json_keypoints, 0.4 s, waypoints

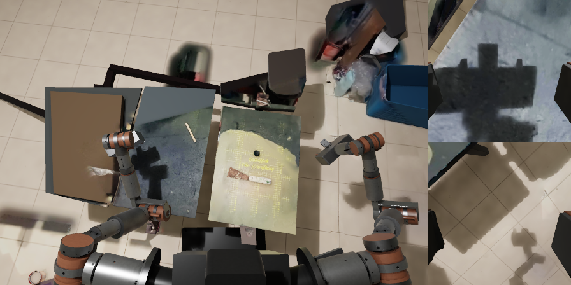R 454 -455 118, 27 0 -96, 62 -77 17, 72. L 488 412 114, 27 -3 -96, 45 -88 16, 72. Camera 79 33 1346, 32 1 -95, -1 -100 -1
{"right": {"points": [421.9, -455.5, 233.9, 425.2, -420.1, 110.5, 482.3, -490.4, 126.0]}, "left": {"points": [454.9, 416.2, 229.6, 508.5, 371.7, 121.5, 466.7, 452.4, 106.8]}}

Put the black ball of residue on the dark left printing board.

{"right": {"points": [423.5, -455.3, 235.0, 427.2, -420.0, 111.5, 484.2, -490.3, 127.2]}, "left": {"points": [534.8, 237.4, 241.5, 567.7, 162.3, 142.6, 586.6, 250.5, 124.6]}}
